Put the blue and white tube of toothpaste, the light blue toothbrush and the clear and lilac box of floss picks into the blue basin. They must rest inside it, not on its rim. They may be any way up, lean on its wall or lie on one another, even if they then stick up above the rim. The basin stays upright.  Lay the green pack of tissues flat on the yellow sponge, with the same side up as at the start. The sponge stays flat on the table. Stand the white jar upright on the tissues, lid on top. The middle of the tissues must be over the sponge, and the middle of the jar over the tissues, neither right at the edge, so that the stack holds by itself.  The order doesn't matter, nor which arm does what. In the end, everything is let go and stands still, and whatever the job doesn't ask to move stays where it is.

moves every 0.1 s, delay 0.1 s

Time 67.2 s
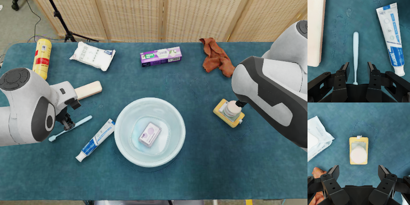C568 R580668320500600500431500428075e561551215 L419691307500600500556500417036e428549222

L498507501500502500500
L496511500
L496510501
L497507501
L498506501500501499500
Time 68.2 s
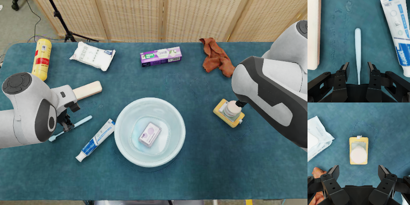C568 R580668320500600500431500428075e561551215 L417697307499600500553500415036e427551228

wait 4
L500511500
L500520500
L500522502
L500516502
L499510502
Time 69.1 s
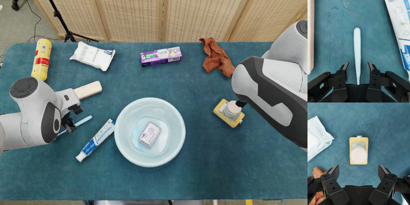C568 R580668320500600500431500428075e561551215 L417704307499600499553500415036e427554234

L499511500
L500511501
L500508501
L500507501
L499508501
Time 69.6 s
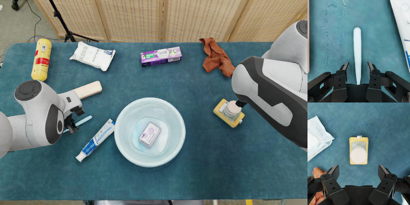C568 R580668320500600500431500428075e561551215 L417708307500600499553500415036e427556238

L500507501
L500503501
L500501501
L499501500501500499464
L499502500500500499464
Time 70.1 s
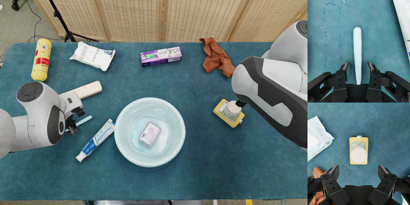C568 R580668320500600500431500428075e561551215 L417710307500600499553500415034e427557240

L499502500500500500468
L501501501500500500477
L501500501500500500485
L500501500500500500487
L499501500500500500487
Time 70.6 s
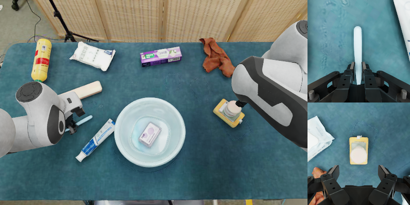C568 R580668320500600500431500428075e561551215 L417711307500600499553499415013e427557239

L500487500500500500487
L500473500
L505460499500499501490
L510459497500498501490
L518467496500497500490
L521471497500497500490
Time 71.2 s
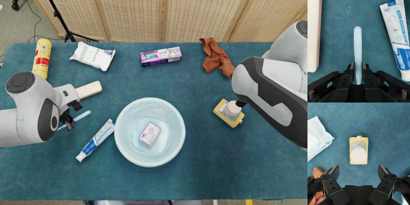C568 R580668320500600500431500428075e561551215 L420695308500600500555500417013e428551227

L513485498
L504496499
L497504499
L498502500
hold
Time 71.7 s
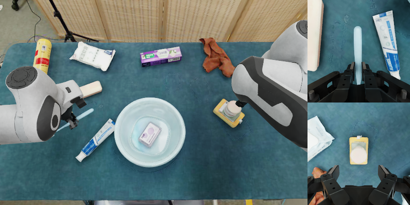C568 R580668320500600500431500428075e561551215 L424690307500600499557500418013e429548221

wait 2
L513492499500499500490
L525484498500497500490
L535482497500496500490
L533487497500497500490
L530492497499497500490
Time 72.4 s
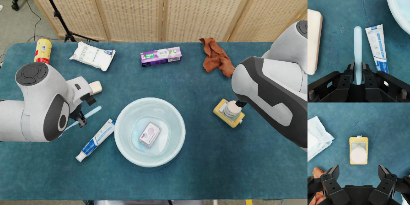C568 R580668320500600500431500428075e561551215 L435684307500600500560500420013e430547216

L532493497499496500490
L535492498500496500490
L535494498500497500490
L534497498500497500490
L534498499500497500490
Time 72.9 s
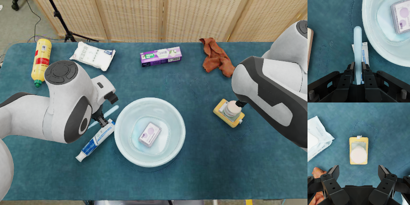C568 R580668320500600500431500428075e561551215 L453680305500600500565500424013e433547214

L534499498500497500490
L534500498499496500490
L534500499499496501490
L535501499499497501490
L535504499500497500490
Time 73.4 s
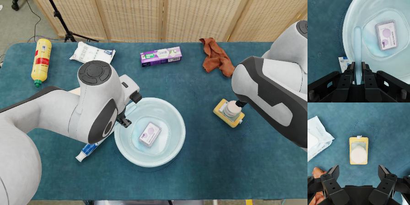C568 R580668320500600500431500428075e561551215 L469679304500600500569500427013e436547215

L533506499500497500490
L532511500500496500490
L532515500500496500490
L528522500500497500490
L521525500500497500490
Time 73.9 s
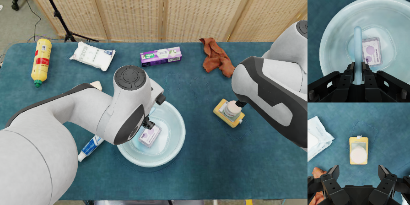C568 R580668320500600500431500428075e561551215 L489685303500600499573499432013e442550222

L512517502
L506515502
L503514501500499500490
L504519500
L504516501501499500490
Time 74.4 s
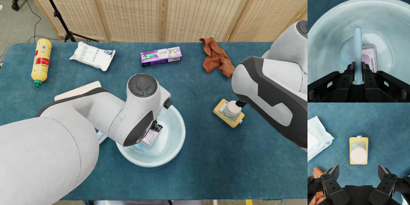C568 R580668320500600500431500428075e561551215 L494694302500600499575499434013e446554229

L502510502
L500507501
L499509501
L499509501
L500509501
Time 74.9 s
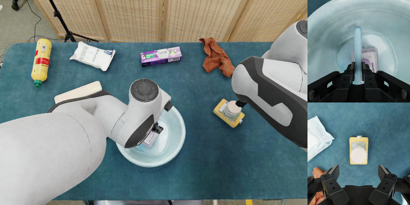C568 R580668320500600500431500428075e561551215 L494699302500600500576500435013e448556233

L501508501
L501506501
L500503501
hold
hold
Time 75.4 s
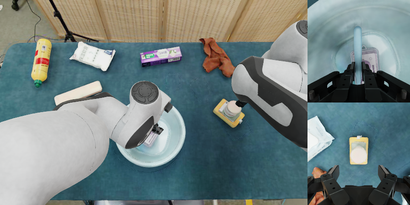C568 R580668320500600500431500428075e561551215 L495702302500600500576500435013e449557235

hold
hold
L500500500500500500514
L500499500500500500510
L500499500500500500510
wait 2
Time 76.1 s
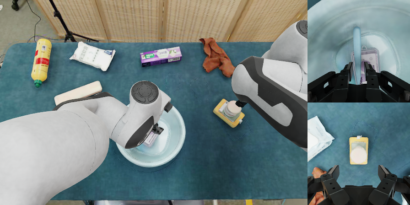C568 R580668320500600500431500428075e561551215 L495702303500600500576500435024e449557234

hold
hold
L499483499
L499465499
L487454496
L475457492
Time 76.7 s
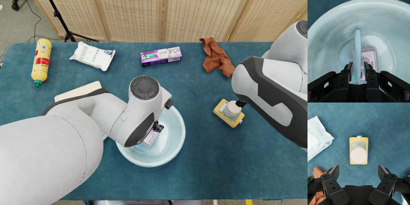C568 R580668320500600500431500428075e561551215 L494692303500600501576500435023e446554229

L467475490
L469485490
L470494490499500500539
L467495491499500500539
L466495491500500500535
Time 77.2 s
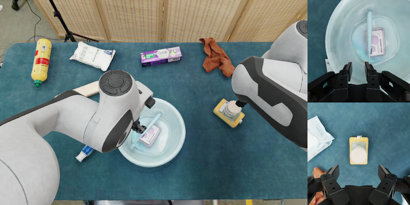C568 R580668320500600500431500428075e561551215 L480681299500600500576500435027e439547215

L466498490500500499527
L467501491500501499519
L466502492500501499510
L467503492
L468504491
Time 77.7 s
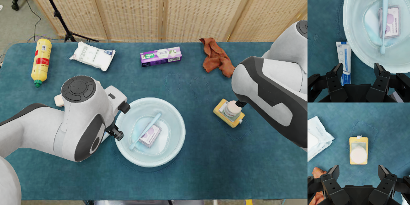C568 R580668320500600500431500428075e561551215 L460680294500600499576499435062e433545207

L468509492
L468512492
L473516494
L480517496
L487516498
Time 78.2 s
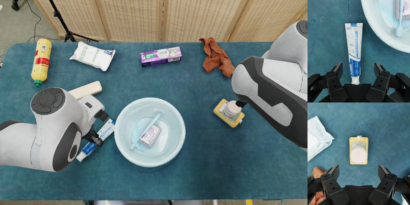C568 R580668320500600500431500428075e561551215 L445685290500600499576499435062e430545205

L492509499
L495508500
L497510500
L497513500
L497510501
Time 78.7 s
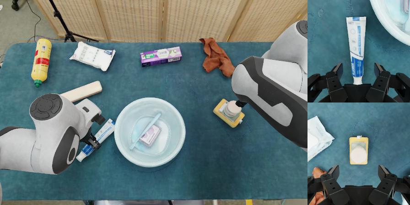C568 R580668320500600500431500428075e561551215 L441691289500600499576499435062e431546210

L497507501
L497507501
L497509500
L498508501
L499505501
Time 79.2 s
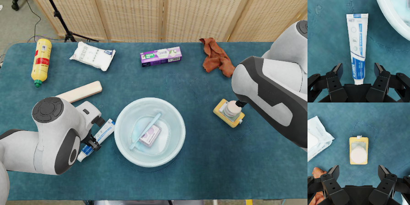C568 R580668320500600500431500428075e561551215 L440695289500600499576499435062e431546214

L499502501
hold
hold
hold
hold
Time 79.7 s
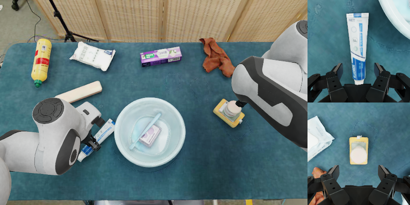C568 R580668320500600500431500428075e561551215 L440696289500600499576499434062e431547215

hold
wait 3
L500511500
L500520500
L500521500
L501515501
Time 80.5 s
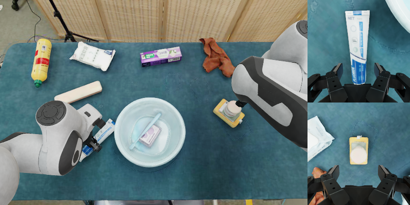C568 R580668320500600500431500428075e561551215 L439702288500600499576499434062e432548220

L501509501
L500510500
L500510500
L500507501
L500506501
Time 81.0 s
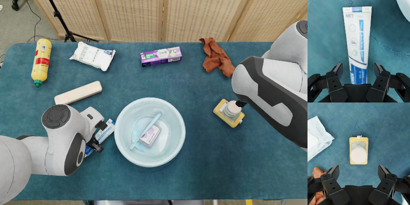C568 R580668320500600500431500428075e561551215 L440707289500600499576499434062e433551227

L500507500
L500505500
L500503500
L500501501
L500501500500500500460
